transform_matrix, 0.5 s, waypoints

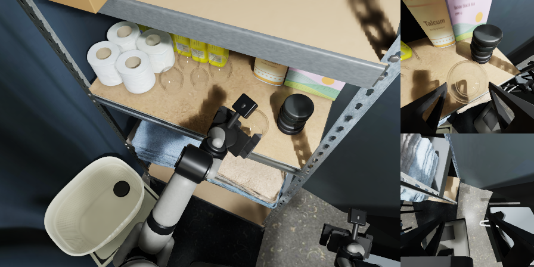R 359 -287 -219, 56 -7 -83, -13 -99 0, 89. L 538 40 82, 61 -52 -59, -65 -76 -1, 83. Base. Camera 169 67 743, 45 13 -88, 14 -99 -7
right matrix: 0.820 -0.134 0.557 0.359 -0.111 -0.991 -0.074 -0.287 0.561 -0.001 -0.828 -0.219; gripper: 0.089
left matrix: 0.444 -0.652 0.615 0.538 -0.391 -0.758 -0.522 0.040 0.806 -0.009 -0.591 0.082; gripper: 0.083
base: 0.000 0.000 0.000

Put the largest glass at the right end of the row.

right matrix: 0.820 -0.134 0.556 0.359 -0.111 -0.991 -0.075 -0.287 0.561 0.000 -0.828 -0.219
left matrix: 0.441 -0.652 0.617 0.528 -0.381 -0.759 -0.529 0.027 0.813 -0.002 -0.583 0.063; gripper: 0.080
